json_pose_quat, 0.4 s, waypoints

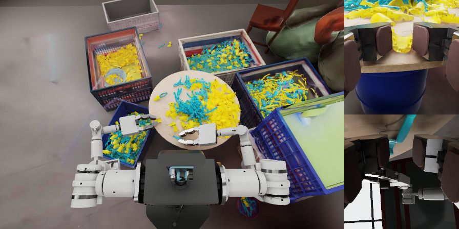R 378 -25 27, 5 87 -50, -99 13 11, 41. L 534 168 19, 28 -94 -17, -96 -29 0, 28. Camera -102 27 1354, 46 1 -89, 0 -100 -1
{"right": {"position": [0.378, -0.025, 0.027], "rotation": [0.342, -0.549, 0.668, 0.367], "gripper": 0.041}, "left": {"position": [0.534, 0.168, 0.019], "rotation": [0.385, 0.613, -0.456, 0.518], "gripper": 0.028}}

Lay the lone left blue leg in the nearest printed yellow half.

{"right": {"position": [0.380, -0.030, 0.027], "rotation": [0.365, -0.458, 0.721, 0.371], "gripper": 0.033}, "left": {"position": [0.535, 0.169, 0.019], "rotation": [0.388, 0.613, -0.455, 0.517]}}
